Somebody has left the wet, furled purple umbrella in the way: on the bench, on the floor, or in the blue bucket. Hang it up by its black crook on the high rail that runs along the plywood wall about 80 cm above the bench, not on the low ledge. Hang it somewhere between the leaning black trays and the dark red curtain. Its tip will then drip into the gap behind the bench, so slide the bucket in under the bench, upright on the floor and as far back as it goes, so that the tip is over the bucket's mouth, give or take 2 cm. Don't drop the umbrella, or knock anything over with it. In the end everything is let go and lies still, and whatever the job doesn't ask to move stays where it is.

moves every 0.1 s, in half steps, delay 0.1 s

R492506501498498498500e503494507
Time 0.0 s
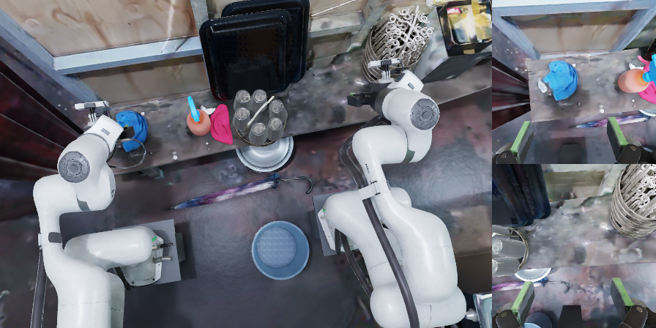C580 R598783354491588547599501517085e609739206 L403783324491588547599501516085e414739174

R467526500490492490500e510478522
R431554500481486482500e520454548
R397578495472478473500e525434576
R377592484472472464500e519426595
R365604461471466456500e506424609
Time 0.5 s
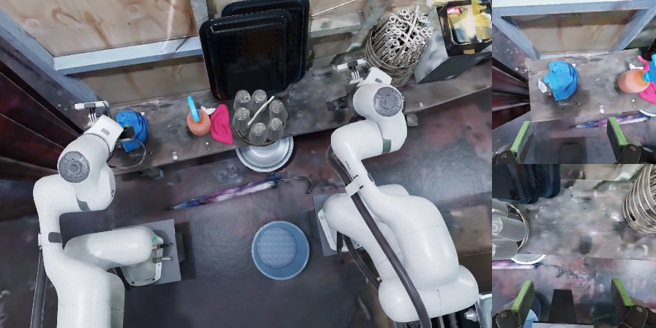C580 R579799352503595530593486535085e611729219 L403783324491588547599501516085e414739174

R359612438474460451500e491430618
R361616414479456447500e473438623
R373614395485452448500e454448618
R392608381490450453500e440462605
R413598374493450458500e431476587
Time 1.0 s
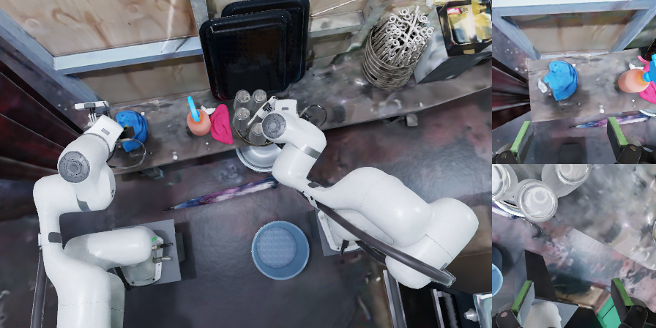C580 R548827331534592521560462570085e606715244 L403783324491588547599501516085e414739174

R435586376498454465500e429486568
R455570390499462471500e434494551
R474548418502470480500e447498535
R486526455502484488500e468500519
R495508485501494496500e489500506
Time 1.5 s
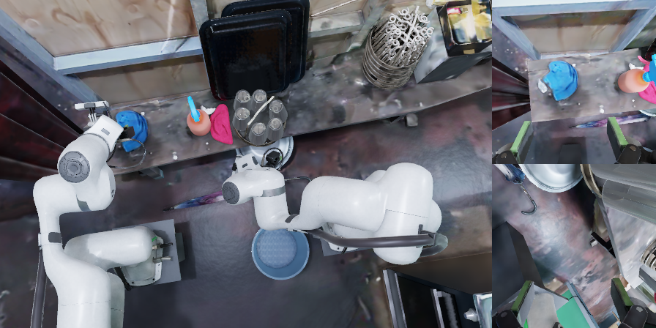C580 R535846302547581535519452586085e591712259 L403783324491588547599501516085e414739174

hold
hold
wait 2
R496502499e497500504
R483510495494498501500e486500512
R462524487487496504500e468502529
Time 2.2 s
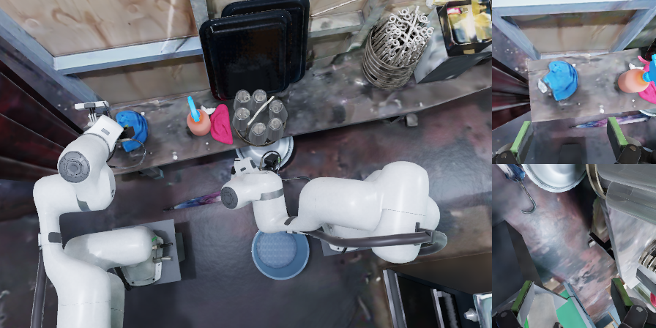C580 R534846302547581535518453586085e589712260 L403783324491588547599501516085e414739174

R442540481482494507500e449506544
R429552477479492506500e435512555
R419562475477490506500e422520561
R409574473474490507500e409530565
R405588474472490509500e400544567
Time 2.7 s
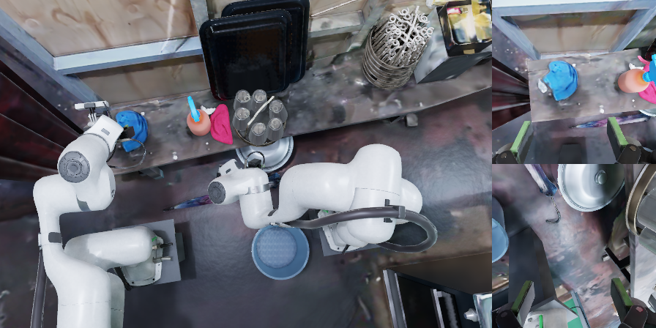C580 R517858296540589522513470594085e575716271 L403783324491588547599501516085e414739174

R409604477472492509500e394558566
R412620480474492507500e385574560
R418634483479492506500e385590552
R429646489482492507500e389604543
R443658498485492505500e395616532
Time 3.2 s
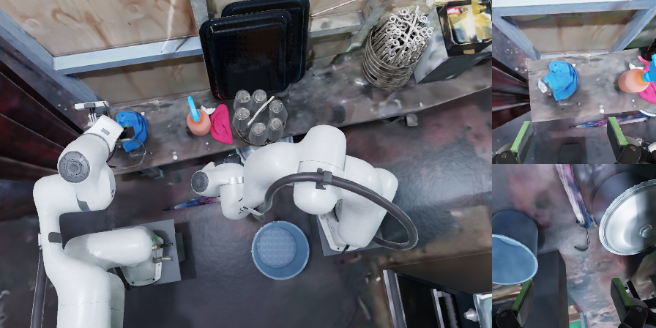C580 R495888290532595504507494600085e548734286 L403783324491588547599501516085e414739174

R460668505489490506500e403626521
R476672510493488505500e415634511
R492672513497488506500e427638499
R509668518499486504500e441638491
R520660522502484502500e456636486
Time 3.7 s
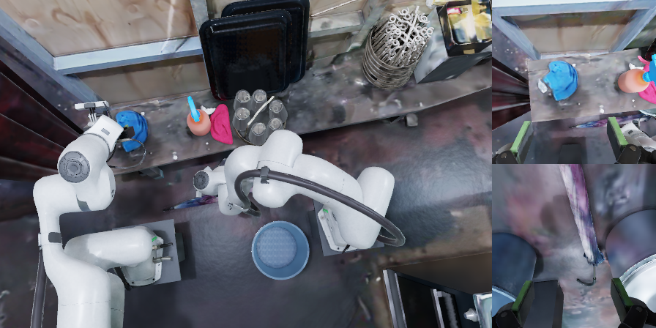C580 R490936292528596499496502600085e526769291 L403783324491588547599501516085e414739174

R530648524504484503500e469630482
R534632523504484503500e479618480
R539616521504484503500e489604480
R537596519504486503500e497590481
R529574518506488503500e501570482
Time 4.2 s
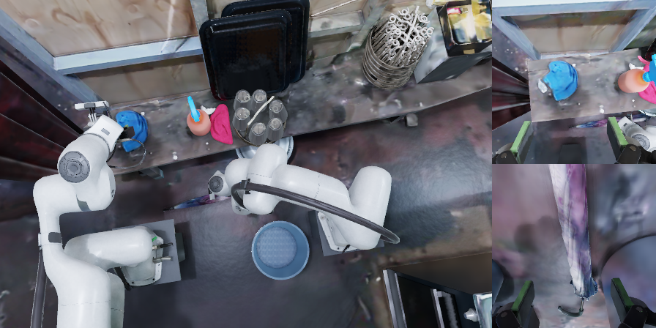C580 R499966296526596504483500598085e520796288 L403783324491588547599501516085e414739174

R524552513504490501500e503550486
R513530508502494500500e502528490
R503510505e501512496
hold
hold
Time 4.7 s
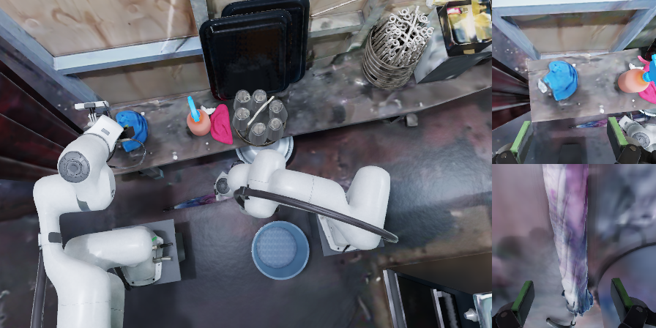C580 R503975299525597507477499597085e520806285 L403783324491588547599501516085e414739174

hold
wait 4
R510528502
R522556504496500501500
R521566506
R513558506
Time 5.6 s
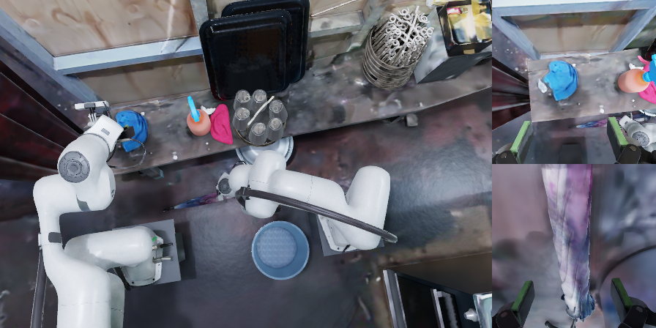C580 R507982299525597507477499597085e521811286 L403783324491588547599501516085e414739174

R503540505
R504538499
R506536499
R504528501
R502520502
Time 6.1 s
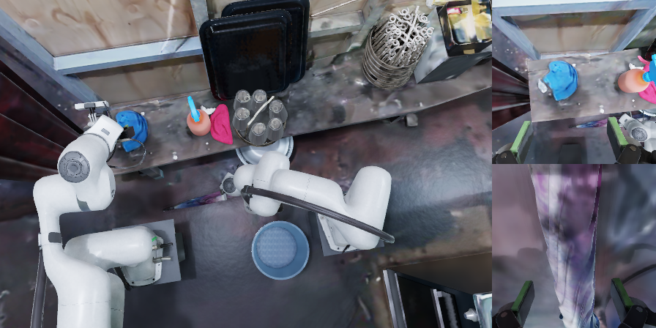C580 R509992300525597506477500597085e525822287 L403783324491588547599501516085e414739174

R502518500
R502518500
R502518500
R502518500
R502516502
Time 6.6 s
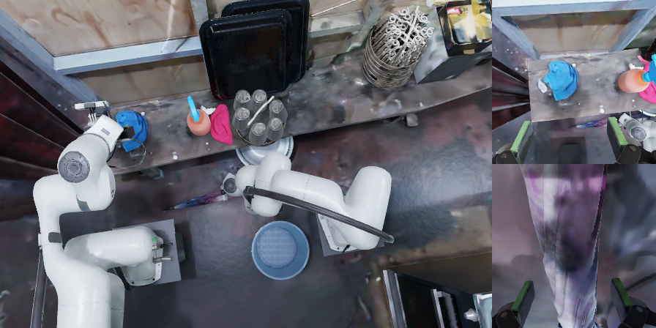C580 R510996300524597506477500597085e527826287 L403783324491588547599501516085e414739174

R500510500
R500504500
hold
hold
R500504500498500500460
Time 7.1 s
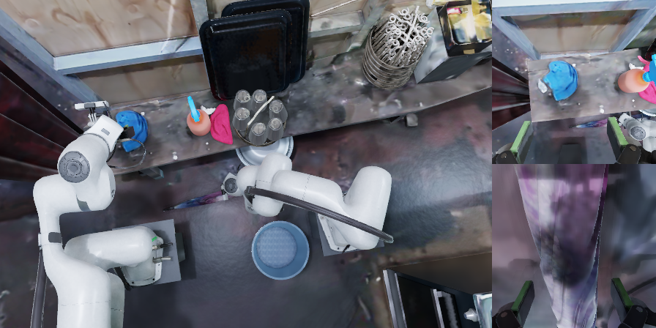C580 R511997300524597506477500597085e528827287 L403783324491588547599501516085e414739174

R500504500498500500460
R500504498498502500460
R500502498498500500460
R501502494498500500460
R501504494500500500460
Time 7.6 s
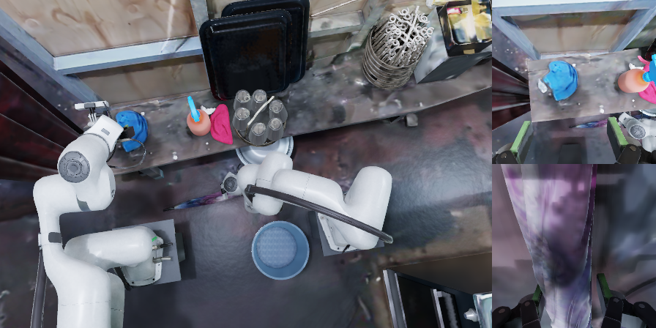C580 R510997301525597505478500597055e528827288 L403783324491588547599501516085e414739174

R501504496500500500460
R501504496500500500460
R500476488500500500460
R499450482
R491410472498502502490
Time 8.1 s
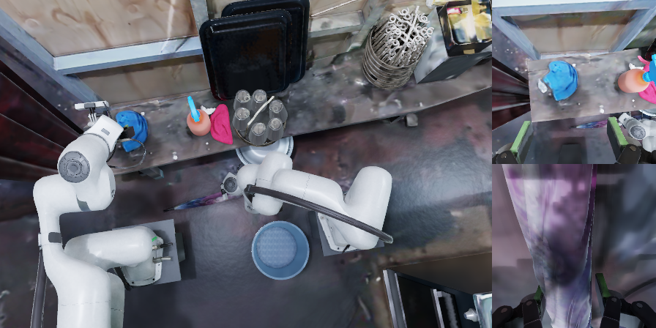C580 R510994298524597504477501597053e526822288 L403783324491588547599501516085e414739174

R482388474
R476380473495504503490
R474384473493506503490
R468386476491508504490
R467386482491508502490
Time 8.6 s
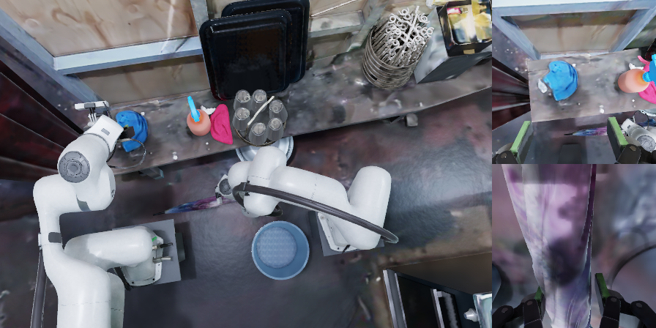C580 R503966291521598499481505598053e521796289 L403783324491588547599501516085e414739174

R465386481489506502490
R463388479489506502490
R461390481489508504490
R462390485489508504490
R460390485489508504490
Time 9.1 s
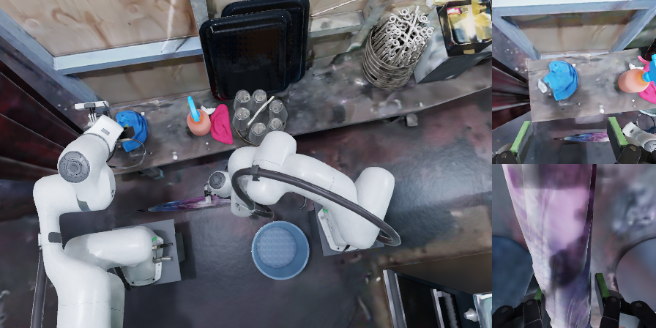C580 R492939285517598489487513598053e526772295 L403783324491588547599501516085e414739174

R458388484489508504490
R458388486489510504490
R458390484487510504490
R458392486487508506490
R455392488487508506490
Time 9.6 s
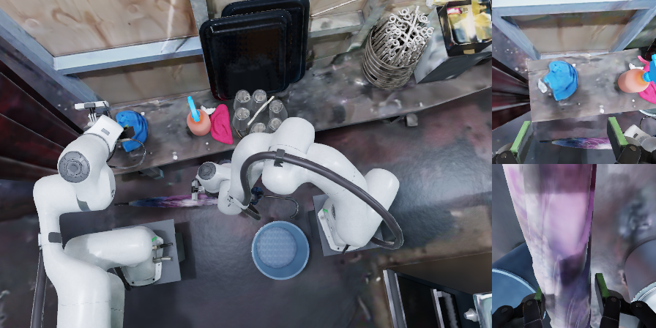C580 R479911281511597478494523597053e536753300 L403783324491588547599501516085e414739174

R455390488489510504490
R455390488489510504490
R475436493493504503490
R496480499
R508510503
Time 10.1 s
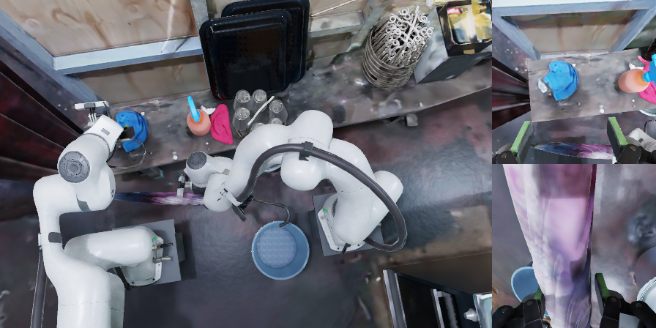C580 R471891279507595471498529596053e545742301 L403783324491588547599501516085e414739174

R499502504
R499492506
R502496502
hold
hold
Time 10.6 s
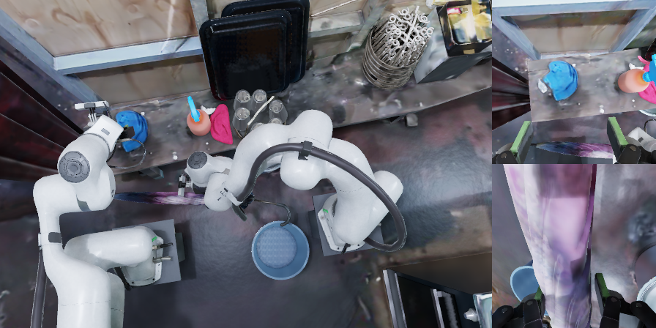C580 R471892279507595471498529596053e546742301 L403783324491588547599501516085e414739174

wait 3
R508456514492508499490
R514410525486516499490
R519372532482522501490
R516374523482524501490
R507388505478526500490
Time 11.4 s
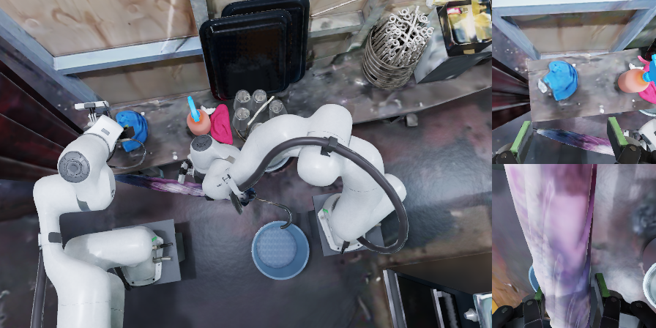C580 R473874285502592462511537592053e557733302 L403783324491588547599501516085e414739174

R501386508478528500490
R497384514477530502490
R496386509479530502490
R493396503477532502490
R491402504477532502490
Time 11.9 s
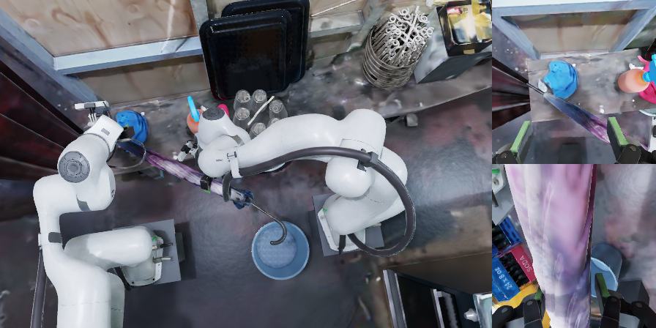C580 R472846288489584447535554577053e571721293 L403783324491588547599501516085e414739174

R489404506479532504490
R487406506479532504490
R485408503479532504490
R485412503477530504490
R485414505477532504490
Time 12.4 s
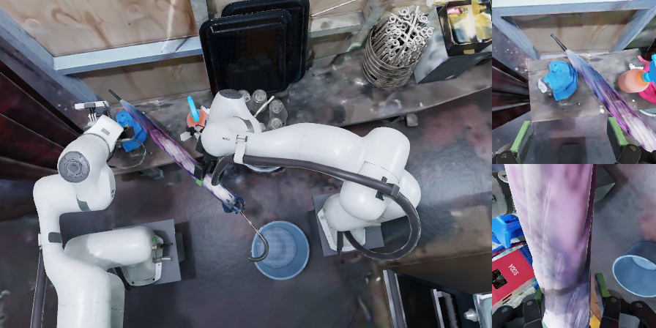C580 R469822291470572438553567552053e579715280 L403783324491588547599501516085e414739174

R484414507477532504490
R484416507479532504490
R485418505477530504490
R484418509477530504490
R482418511477530506490
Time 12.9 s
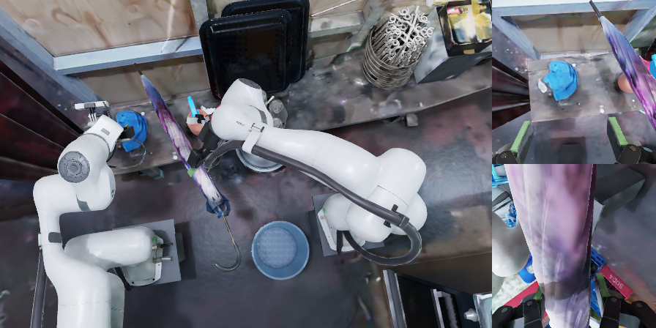C580 R465801293450559437563575520053e584713268 L403783324491588547599501516085e414739174

R482418511477532506490
R482418511477530506490
R483418513477530506490
R481416517474530507490
R482416519474528509490
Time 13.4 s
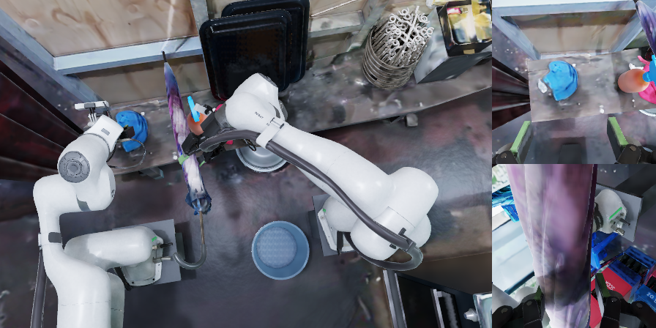C580 R460781298431544443561578486053e587713258 L403783324491588547599501516085e414739174

R482416519474526509490
R483414527472526511490
R482412531472526511490
R483412538471524513490
R480412541471522515490
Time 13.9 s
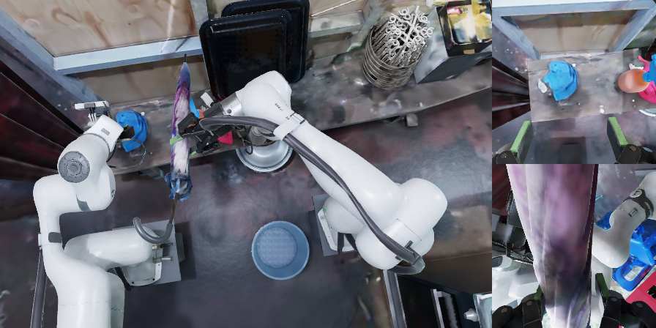C580 R455759306414523454546573450053e591713253 L403783324491588547599501516085e414739174

R481414549470520517490
R482418556470518519490
R480422563470518519490
R480428567470518521490
R478442565472514519490
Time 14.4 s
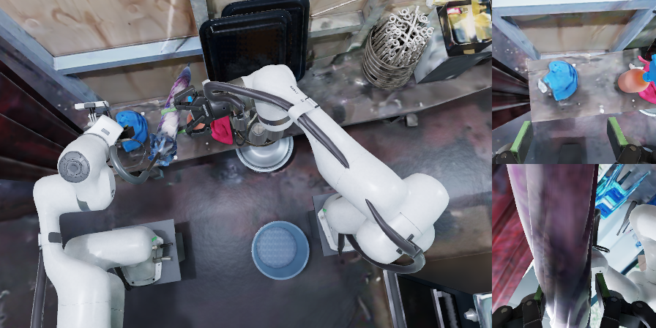C580 R451741320406501465528563427053e591712257 L403783324491588547599501516085e414739174

R479452561476512518490
R482464554481510513490
R480466553481512513490
R475470556479514514490
R475476558481514515490
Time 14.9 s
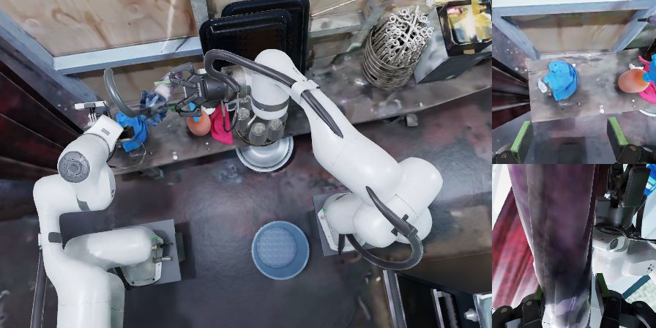C580 R446732335404484478512549413053e588712266 L403783324491588547599501516085e414739174

R473484560481514513490
R470486562480516511490
R471490558482516509490
R468498555482516507490
R465504561480518507490
